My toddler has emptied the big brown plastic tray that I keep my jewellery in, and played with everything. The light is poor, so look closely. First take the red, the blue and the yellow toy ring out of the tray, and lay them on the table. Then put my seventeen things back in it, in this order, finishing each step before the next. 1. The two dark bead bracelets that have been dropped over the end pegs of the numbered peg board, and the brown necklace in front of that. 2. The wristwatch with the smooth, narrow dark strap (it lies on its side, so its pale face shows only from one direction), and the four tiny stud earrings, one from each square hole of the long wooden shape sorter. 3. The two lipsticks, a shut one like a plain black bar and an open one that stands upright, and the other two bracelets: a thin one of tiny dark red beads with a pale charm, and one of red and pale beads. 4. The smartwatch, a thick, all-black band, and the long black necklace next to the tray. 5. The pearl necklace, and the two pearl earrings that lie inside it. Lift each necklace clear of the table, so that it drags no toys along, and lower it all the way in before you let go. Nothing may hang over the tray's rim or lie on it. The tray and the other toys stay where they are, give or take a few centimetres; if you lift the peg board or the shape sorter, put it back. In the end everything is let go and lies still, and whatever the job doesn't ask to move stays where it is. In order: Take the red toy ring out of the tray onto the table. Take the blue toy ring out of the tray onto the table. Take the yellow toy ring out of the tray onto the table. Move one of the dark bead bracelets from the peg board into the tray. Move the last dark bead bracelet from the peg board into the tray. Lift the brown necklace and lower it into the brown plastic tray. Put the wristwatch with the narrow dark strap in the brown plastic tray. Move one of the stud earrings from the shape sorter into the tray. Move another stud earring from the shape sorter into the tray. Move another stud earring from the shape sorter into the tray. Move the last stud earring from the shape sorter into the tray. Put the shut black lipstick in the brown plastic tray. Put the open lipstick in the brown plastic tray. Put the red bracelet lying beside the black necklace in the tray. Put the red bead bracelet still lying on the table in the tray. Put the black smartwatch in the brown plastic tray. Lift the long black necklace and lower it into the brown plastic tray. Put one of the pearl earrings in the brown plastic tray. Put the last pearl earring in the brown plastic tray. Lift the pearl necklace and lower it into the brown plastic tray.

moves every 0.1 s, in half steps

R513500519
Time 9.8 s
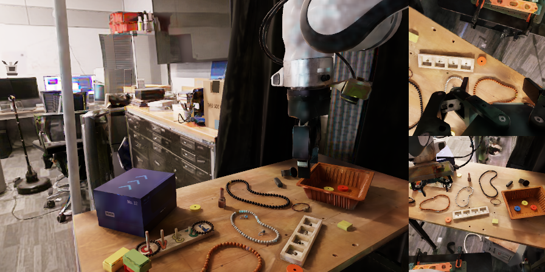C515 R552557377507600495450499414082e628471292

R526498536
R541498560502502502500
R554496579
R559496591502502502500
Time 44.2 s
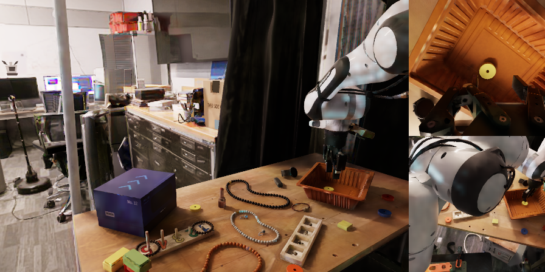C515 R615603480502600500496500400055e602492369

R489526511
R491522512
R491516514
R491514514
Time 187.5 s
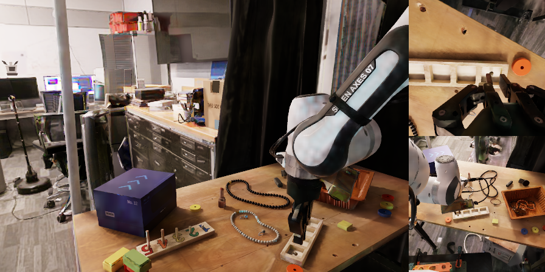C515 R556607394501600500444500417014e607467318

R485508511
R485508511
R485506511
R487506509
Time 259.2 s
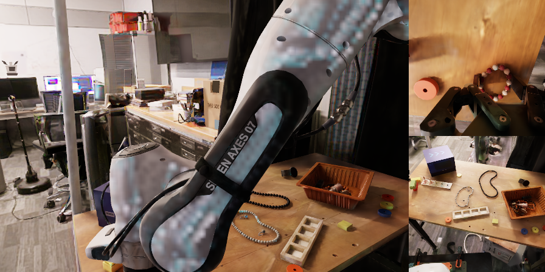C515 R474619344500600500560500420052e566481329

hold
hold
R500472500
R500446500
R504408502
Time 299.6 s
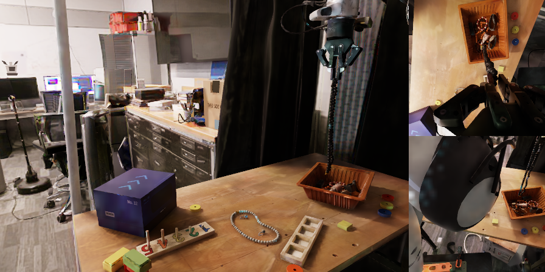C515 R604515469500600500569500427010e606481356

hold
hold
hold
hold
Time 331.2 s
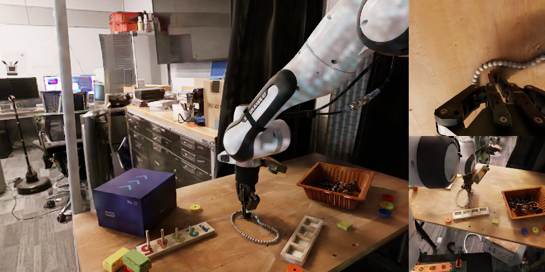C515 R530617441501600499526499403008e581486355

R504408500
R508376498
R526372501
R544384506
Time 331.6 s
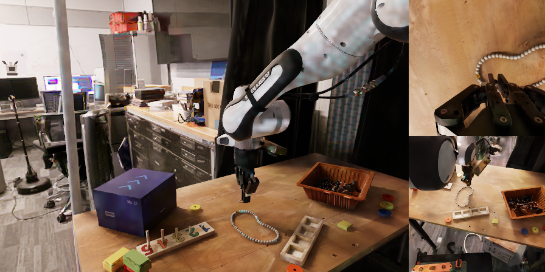C515 R530602442500600499526499403008e584482351

R569418512
R587448519
R599476524
R603492524
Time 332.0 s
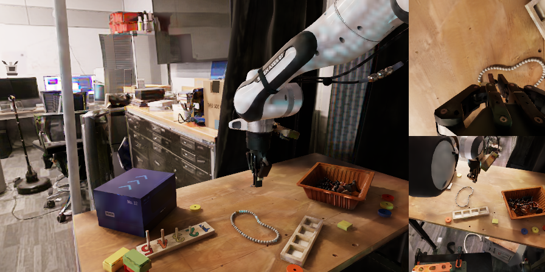C515 R541593447501600500524499403008e589479348

R601500522
R599500518
R595498517
R595496517
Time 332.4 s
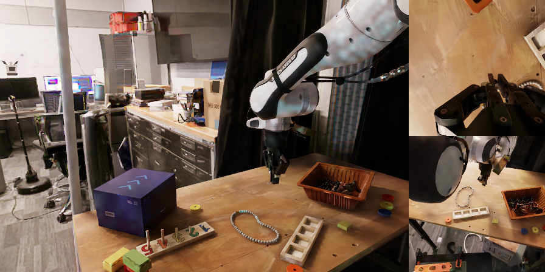C515 R556594452501600499524499403008e592479350

R595494517
R595496517
R593496517
R593496519
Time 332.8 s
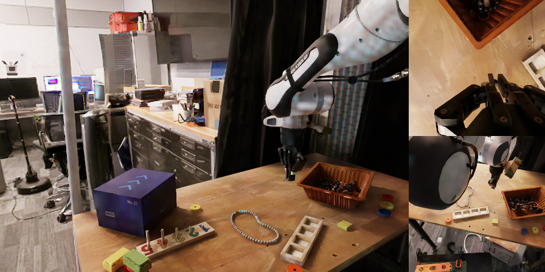C515 R570594457501600499524499403008e595479351

R591496521
R591496525
R591498527
R590500531
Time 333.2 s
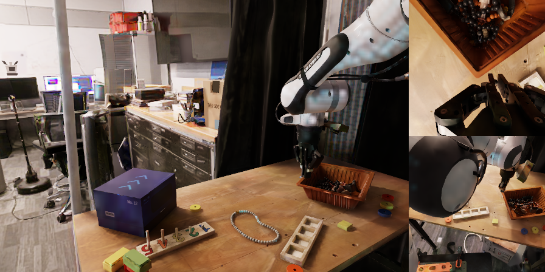C515 R584593460501600500524499403008e599479352

R586516533
R582530535
R562550530
R545562525
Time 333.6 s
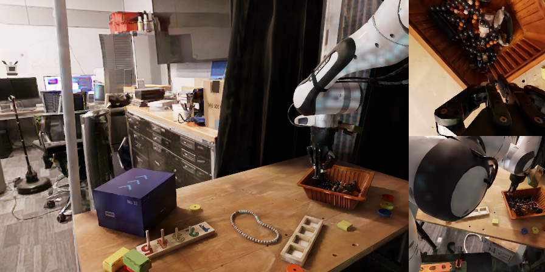C515 R596597464501600498524498403008e601481356

R527564522
R515546519
R507538516506496502492
R505530516506496502492
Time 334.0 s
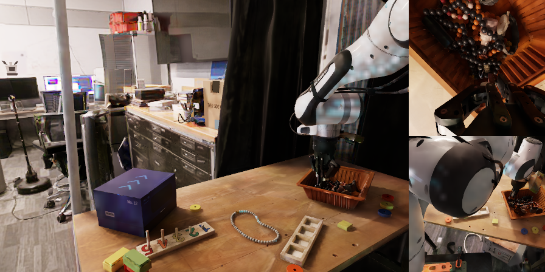C515 R599604465501600497525497403008e601484360

R505528514506496502492
R505528510
R505522510
R503522510
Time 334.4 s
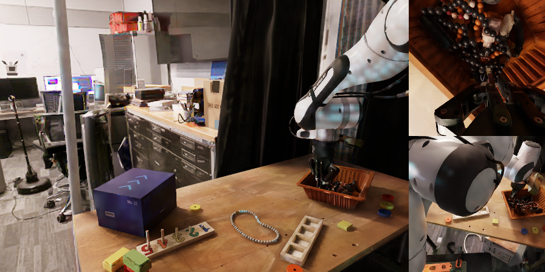C515 R599608465501600498525498403008e600485361

R504520508
R504522508
R504522508
R504516508
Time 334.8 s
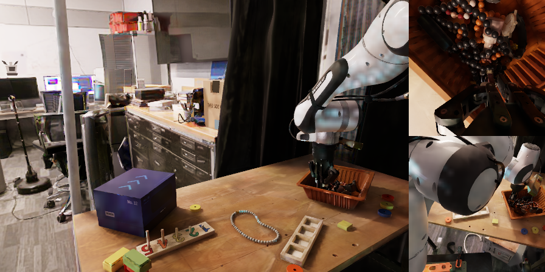C515 R599610465501600498525498403008e600486362

R504512506
R502506506504498502514
R502504506504498502512
R502504508506498502512
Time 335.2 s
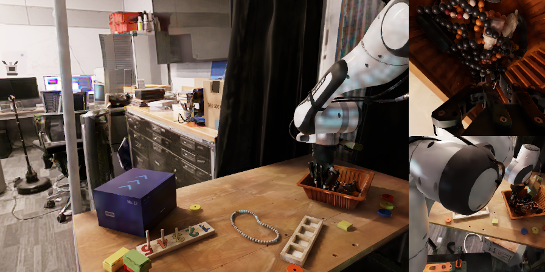C515 R599611465501600498525498403018e600487363

R502504508
R502504504
R502504500
R500504496
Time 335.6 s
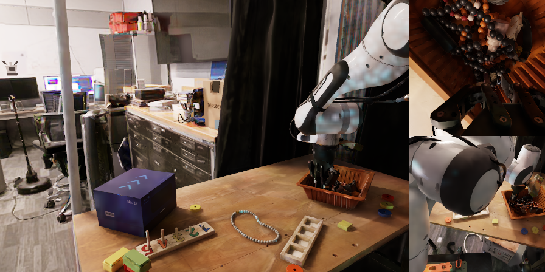C515 R599611467500600500526500403020e601487363

R500502496
R498500496
R498498496
R500498496
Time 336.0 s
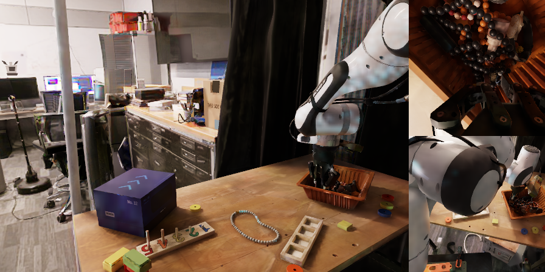C515 R599611466500600500526500403020e601487363

R500496496
R500496498
R500496498
R500496498
R500496498
R500496498
R500496498
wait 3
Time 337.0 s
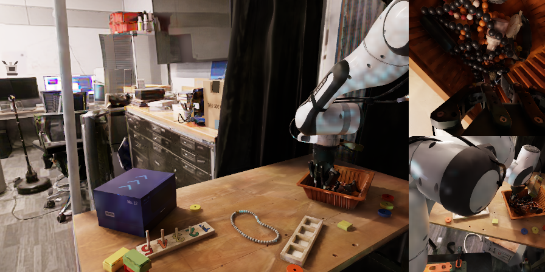C515 R599611466500600500526500403020e601486362

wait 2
R500476498
R500450498
R491424487
R481408477
R464418458496500498510
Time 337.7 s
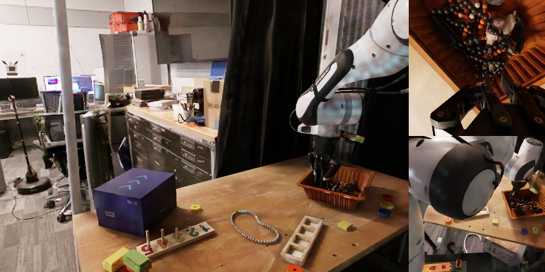C515 R597602466498600501526502404021e602483358

R451436441496502498510
R440464427496502496507
R436484418496502494500
R437496416496504494500
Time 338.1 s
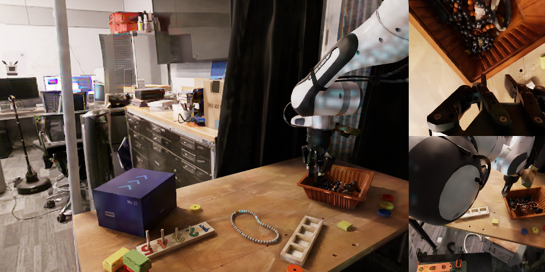C515 R588595457498600500527500404030e601477350

R436500420498504494500
R438498424502504494500
R440498429502504494500
R440496429504504496500
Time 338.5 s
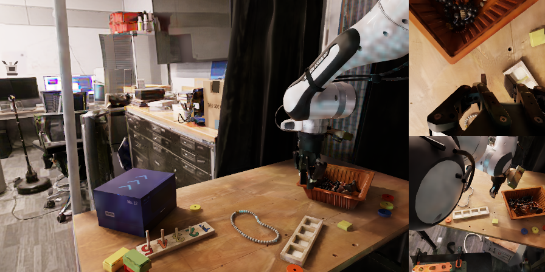C515 R577596445498600498526499403030e600474343

R440494431504504496500
R440494431504504496500
R440494433504504494500
R438494432504504494500
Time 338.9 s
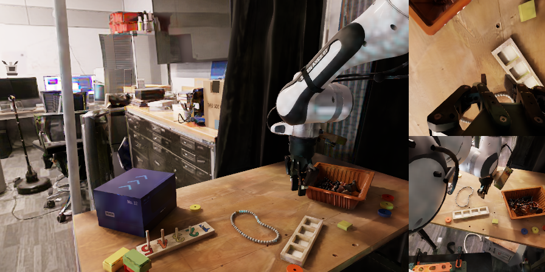C515 R567596434498600498525499403030e600471337

R438496434504504496500
R438496434504504496500
R437496436504504496500
R437494436504504496500
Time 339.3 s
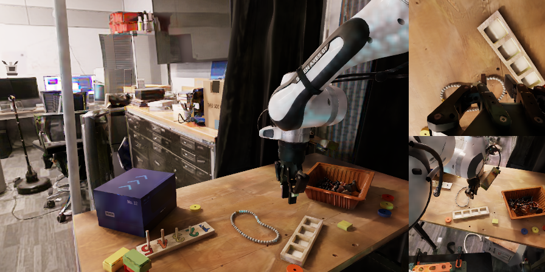C515 R556596423498600498525498403030e599470331

R437494438504504496500
R437500440504504496500
R441504445506504496500
R458506462506504496500
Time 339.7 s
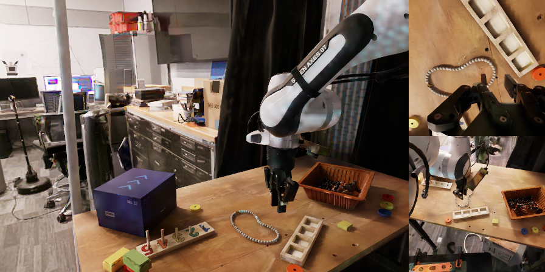C515 R546596413499600498524498403030e599469327

R470518472504504496500
R477526483504502498500
R481530489
R480532493
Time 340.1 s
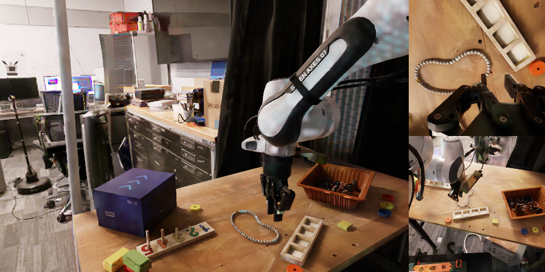C515 R543599408499600498524499403030e598469326

R482524499
R484524505
R485522509
R487524511
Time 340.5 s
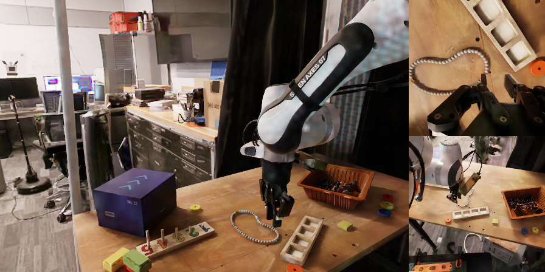C515 R543602407499600499524499403030e598469327

R487526511
R487526511
R485526511
R485522511
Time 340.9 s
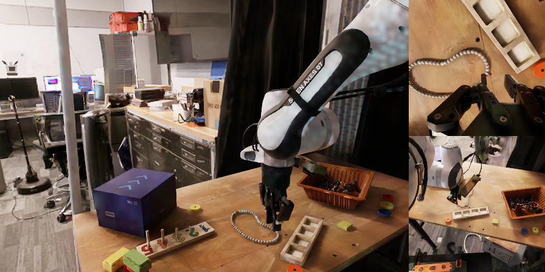C515 R542605407499600499524499403030e597469329

R487516511
R487510511
R489506511
R489506511
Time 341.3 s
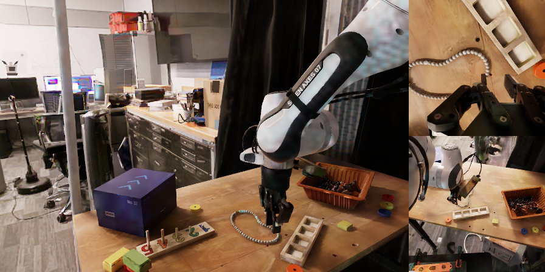C515 R542606407499600499524499403030e596470329

R487506511
R489506511
R491504510
R495502510
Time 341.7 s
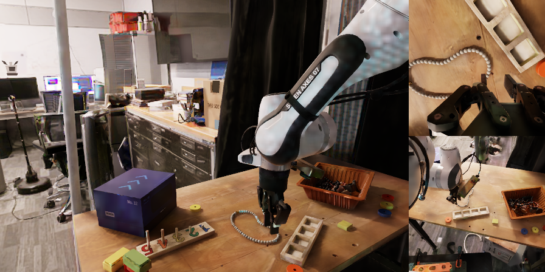C515 R541607407499600500523500403030e595470330

R497500510
R500498506
R502498504
R504498500
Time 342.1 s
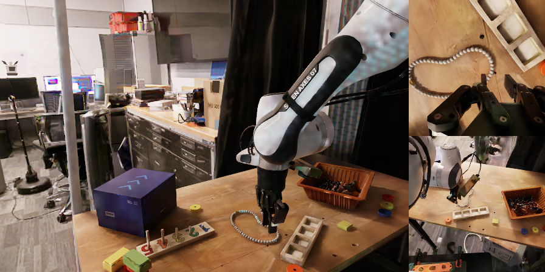C515 R540607408499600500523500403030e595470331

R504498498
R504498498
R502498496
R502498496
R502498496
R502498496
R502498496
R502498496
hold
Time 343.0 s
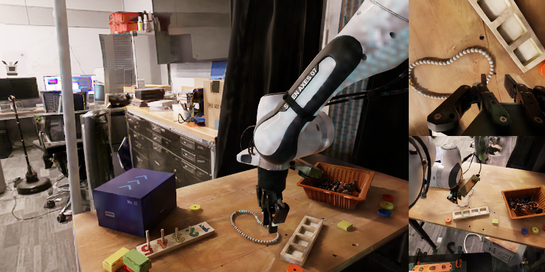C515 R541607408500600500523500403030e595470331

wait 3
R502512498500502500500
R502526498500504500500
R502528498
R500536498500506500500
R498540502502508500500
R496534504504508500500
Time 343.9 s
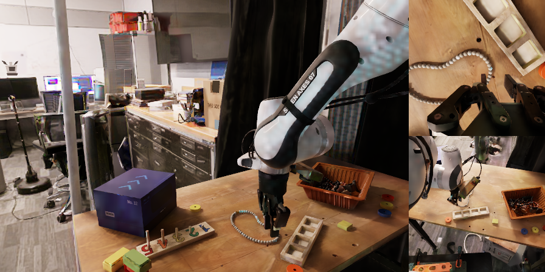C515 R542610407501600498521498402030e594471333

R496534504504506500500
R496532504
R496528504
R496528504
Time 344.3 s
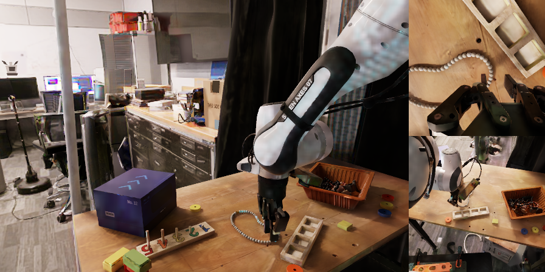C515 R542613407501600498520498402030e593472334

R496528504
R496528504
R498528504
R498524504
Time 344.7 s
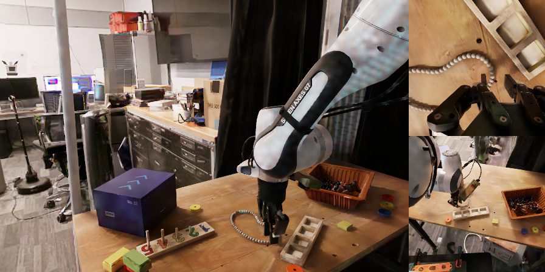C515 R542615407501600498520498402030e592472336

R498522504
R496518504
R496516504
R496514504
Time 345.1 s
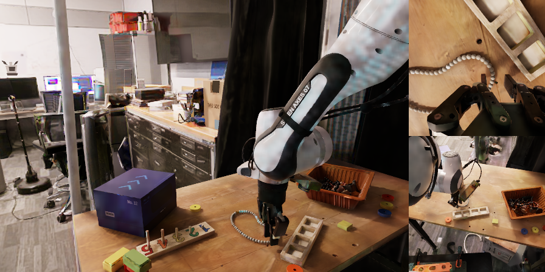C515 R541616408501600499520498402030e591473336

R496512504
R498512502502502502470
R500508500502502502470
R500504500500500502473
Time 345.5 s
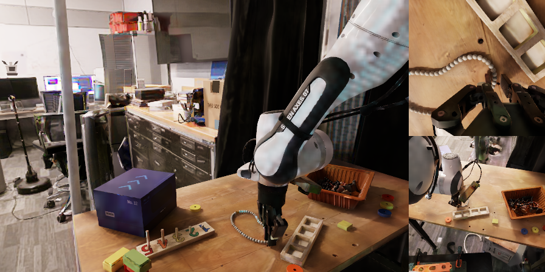C515 R541617408500600500519500402013e591473337

R500500500500500500482
R500498500500500500491
R500498500500500500493
R500498500500500500493
R500498500500500500493
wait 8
R500478500
